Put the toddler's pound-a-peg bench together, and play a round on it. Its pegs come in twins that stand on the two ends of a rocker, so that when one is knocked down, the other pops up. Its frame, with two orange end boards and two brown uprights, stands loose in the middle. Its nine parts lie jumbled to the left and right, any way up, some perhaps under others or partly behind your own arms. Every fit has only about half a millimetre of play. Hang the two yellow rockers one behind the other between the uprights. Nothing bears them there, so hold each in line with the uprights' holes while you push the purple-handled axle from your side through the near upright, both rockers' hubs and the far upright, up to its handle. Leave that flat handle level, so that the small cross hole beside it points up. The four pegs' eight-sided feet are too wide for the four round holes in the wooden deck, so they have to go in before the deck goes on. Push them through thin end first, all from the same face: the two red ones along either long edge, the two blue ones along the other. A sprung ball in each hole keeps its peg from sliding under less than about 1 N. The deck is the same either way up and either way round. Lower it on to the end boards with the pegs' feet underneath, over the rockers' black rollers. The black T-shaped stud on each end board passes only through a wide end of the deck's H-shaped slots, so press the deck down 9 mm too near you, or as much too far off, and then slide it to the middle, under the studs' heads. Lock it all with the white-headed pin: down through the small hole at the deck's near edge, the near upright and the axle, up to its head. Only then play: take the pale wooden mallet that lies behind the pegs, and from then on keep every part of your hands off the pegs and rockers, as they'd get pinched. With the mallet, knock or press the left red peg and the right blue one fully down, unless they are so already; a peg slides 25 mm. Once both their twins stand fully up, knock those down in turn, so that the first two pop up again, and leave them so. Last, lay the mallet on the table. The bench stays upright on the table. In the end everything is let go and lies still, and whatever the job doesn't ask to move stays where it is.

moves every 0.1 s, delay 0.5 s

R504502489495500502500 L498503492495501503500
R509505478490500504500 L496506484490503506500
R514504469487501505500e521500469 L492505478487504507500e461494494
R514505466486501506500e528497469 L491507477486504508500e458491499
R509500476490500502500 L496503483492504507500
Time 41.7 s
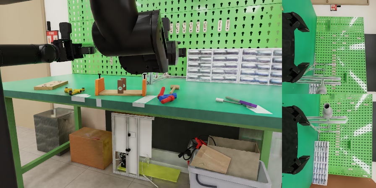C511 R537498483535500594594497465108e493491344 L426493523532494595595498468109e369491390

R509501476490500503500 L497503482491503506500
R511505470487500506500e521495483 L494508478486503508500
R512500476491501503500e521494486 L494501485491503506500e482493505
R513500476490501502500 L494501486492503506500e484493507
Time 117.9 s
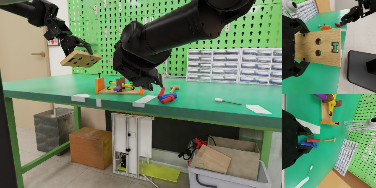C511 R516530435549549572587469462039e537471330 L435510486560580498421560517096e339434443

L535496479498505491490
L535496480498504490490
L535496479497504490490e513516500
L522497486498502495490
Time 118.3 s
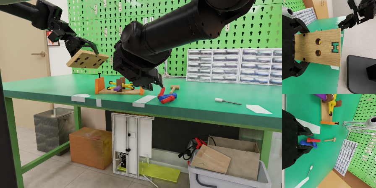C511 R516530435549549572587469462039e537471330 L445510480567574494428567518096e342437444

L522496487498502494490
L529494484498503492490
L535495478498504491490
L522496487499502494490
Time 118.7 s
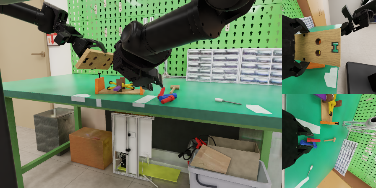C511 R516530435549549572587469462039e537471330 L458509472575565487438576520096e347441445

L522495487498503494490
L529493485498503492490
L535493479497504490490
L533494480498504491490
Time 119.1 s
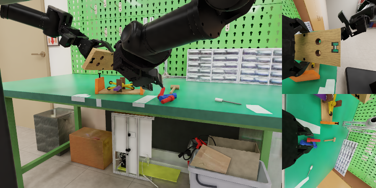C511 R516530435549549572587469462039e537471330 L468509466580557482446582520096e351446445

L530495482498503492490
L526494485498503493490
L520495488498502494490
L514496492499502496490
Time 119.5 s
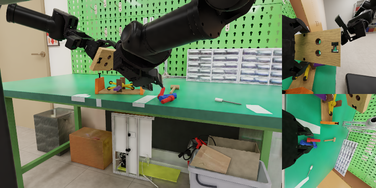C511 R516530435549549572587469462039e537471330 L477508460584549477455587520096e357449446

L512497493499501497490
L512495494499501497490
L511495493499501497490
L510496494499501497490
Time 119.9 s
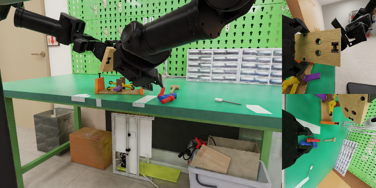C511 R516530435549549572587469462039e537471330 L487506454587540473464591519096e363453446

L509496495499501497490
L509496495
L509496495500501497490
L508497496e505506497
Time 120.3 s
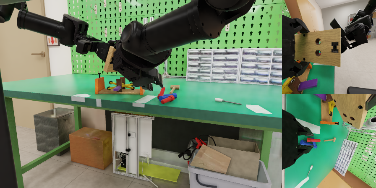C511 R516530435549549572587469462039e537471330 L490506451588537471467592519096e366454446

L505497498
L503496499
L503495499
L503496499
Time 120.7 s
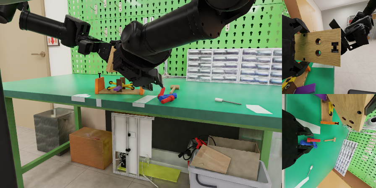C511 R516530435549549572587469462039e537471330 L493506450589535470470593519096e368455445

L503495499
L502496499
L501497499
hold
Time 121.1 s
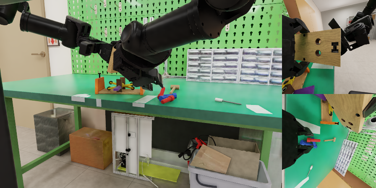C511 R516530435549549572587469462039e537471330 L494506449589534470470594519096e369457445

hold
hold
hold
R502501499497495500540
R503502497494491501540
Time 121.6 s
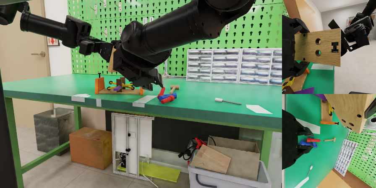C511 R516530435549549572587469462039e537471330 L494505449589534470471594519096e369457445

R508500496491489501536
R508499497490487501517
R510496498491486501507
R511497497491486501500
R511498497491486501500
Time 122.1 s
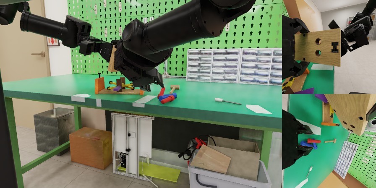C511 R515531434543553573590468470069e539468330 L494505449589533470471594519096e369457445

R511498498491486500500
R511498498491486500500
R510498497491486501500
R510498497491486501500
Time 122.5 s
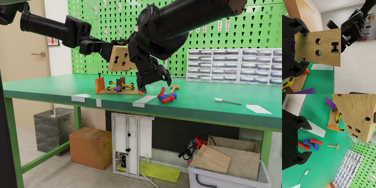C511 R516532432526565571595469494085e546460329 L494505449589533470471594519096e369457445

R511498497491486501500
R512499498491487501500
R512499498491487500500
R511499498490486500500
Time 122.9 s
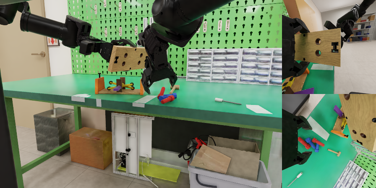C511 R519533430509576565594473519085e551451329 L494505449589533470471594519096e369457445

R511499498490486501500
R510499499491487501500
R509500498491487501500
R506499500495492500500
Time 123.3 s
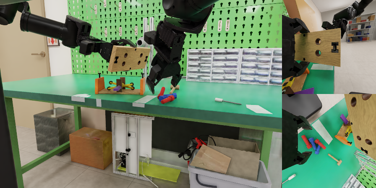C511 R521534428493584553588480543085e554446331 L494505449589533470471594519096e369457445

R507499500495492500500
R506501496492488502500
R507500499493490501500
R506500500495492500500
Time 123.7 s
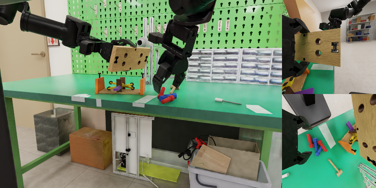C511 R523534426481591537577490563085e555443335 L494505449589533470471594519096e369457445

R502499501497496500500
R502500502
hold
hold
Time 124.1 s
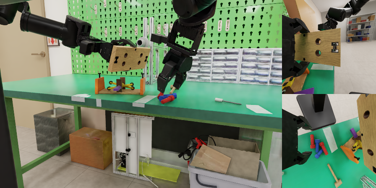C511 R525534424475594525568498573085e556442338 L494505449589533470471594519096e369457445

hold
hold
R500508500
R499514501500499501500
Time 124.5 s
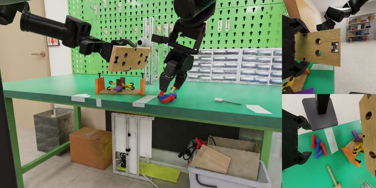C511 R526534425474594522565500576085e555442340 L494505449589533470471594519096e369457445

R498516501
R499513500
R498511500
R499509500
R499508500
R499508501
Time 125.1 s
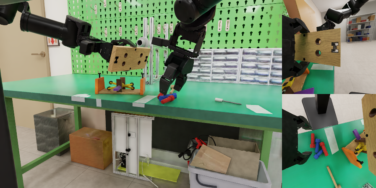C511 R526538425474594522565500576085e555443341 L494505449589533470471594519096e369457445

R498508501
R498508501
R499505500
hold
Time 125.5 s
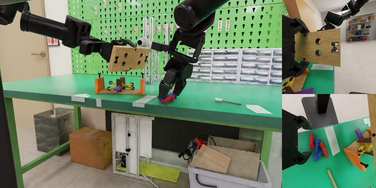C511 R525542425473594522565501576085e554445342 L494505449589533470471594519096e369457445

R501500500501500499460
R501500500501500499460
R500500499500500500460
R500500500500500500460
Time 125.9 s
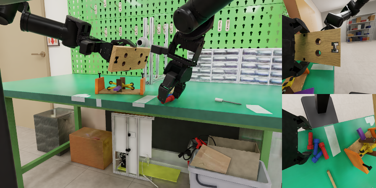C511 R525544426473594522565501576085e554446343 L494505449589533470471594519096e369457445

R500500500500500500460
R500500500500500500460
hold
hold
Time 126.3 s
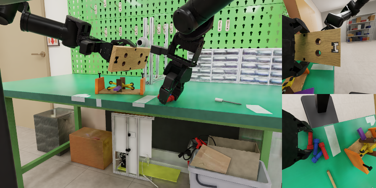C511 R525544426474594522565500576067e554446343 L494505449589533470471594519096e369457445

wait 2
R502488500500502500490
R504475500500503500490
R512479503502510499490
R517490504502515499490
R519498499501517500490
R519499500502518500490
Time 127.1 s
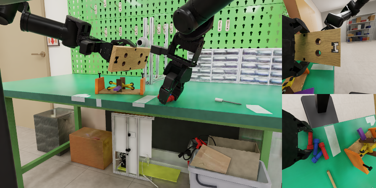C511 R524543425474594521565501576067e554445342 L494505449589533470471594519096e369457445

R521500499501519500490
R520500499501518500490
R521499499501518499490
R521499499501518500490
